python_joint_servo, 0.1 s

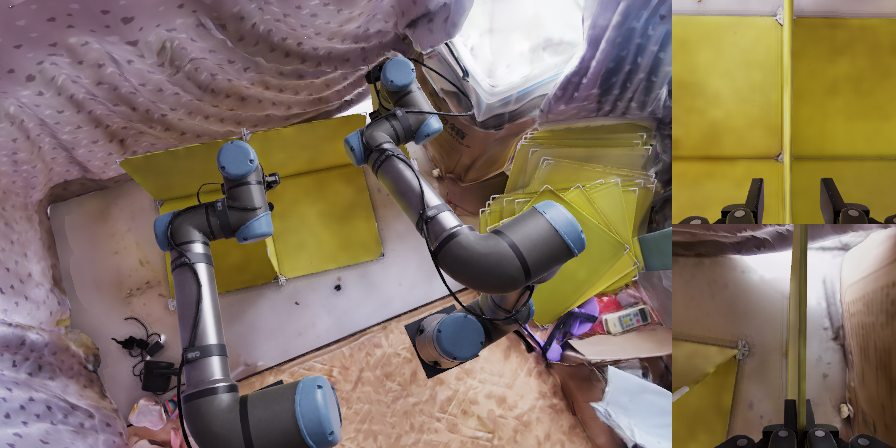R joints -84 -104 -96 -64 83 6, 617 -370 326, 14 -12 -98, -2 -99 12, 5. L joints -99 -94 -95 -73 91 181, 526 59 414, 12 1 -99, 17 98 3, 41. Camera 69 29 1606, 24 -10 -96, -39 -92 0
right.servo_j([-1.460, -1.818, -1.675, -1.112, 1.450, 0.110])
right.gripper.move(0.005)
left.servo_j([-1.720, -1.641, -1.656, -1.273, 1.581, 3.164])
left.gripper.move(0.041)

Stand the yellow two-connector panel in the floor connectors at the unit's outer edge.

right.servo_j([-1.460, -1.818, -1.675, -1.111, 1.450, 0.111])
right.gripper.move(0.000)
left.gripper.move(0.040)
